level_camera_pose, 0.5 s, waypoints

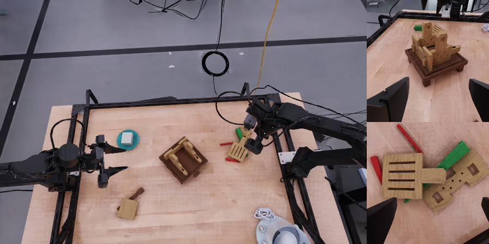R 271 898 375, -19 98 10, 51 1 86, 83. L -226 822 259, 90 38 20, 22 0 -98, 59. Camera 996, -1 90 44, 100 1 0
R568724344481598510551501586083 L443705315590538520522500402059

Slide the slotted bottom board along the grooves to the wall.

R565727346493599490481509598047 L443706315590538520522500402058
